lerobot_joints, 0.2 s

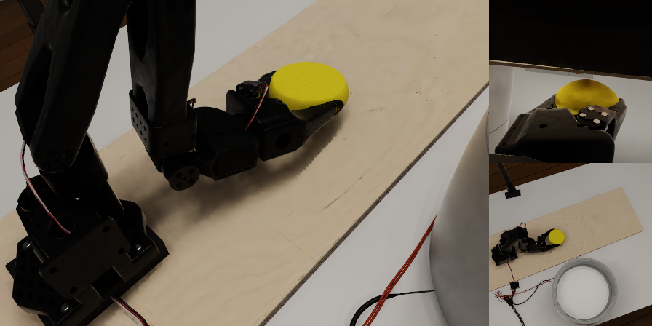R joints 105 41 63 -92 99, 241 -59 37, 94 -25 -21, 24 97 -10, 67. Camera -3 -249 311, 39 52 -76, 71 -70 -11
{"j1.pos": 105.1, "j2.pos": 41.0, "j3.pos": 63.4, "j4.pos": -92.2, "j5.pos": 98.9, "grip.pos": 58}

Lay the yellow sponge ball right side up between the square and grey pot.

{"j1.pos": 104.6, "j2.pos": 32.7, "j3.pos": 67.5, "j4.pos": -87.9, "j5.pos": 98.9, "grip.pos": 30}
